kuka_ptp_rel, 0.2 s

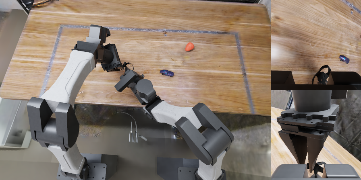R joints 41 119 57 56 6 -29, 442 84 106, 82 57 -10, 54 -69 49, 3. L joints -8 112 94 -44 18 -29, 430 115 128, 40 -37 -84, 18 -87 46, 18. Camera 71 43 797, 36 0 -93, 5 -100 2

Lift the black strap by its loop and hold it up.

R: GRIP(0.0)
L: PTP_REL {A1 0.09, A2 0.09, A3 -0.62, A4 0.74, A5 0.10, A6 0.07}
L: GRIP(13.6)
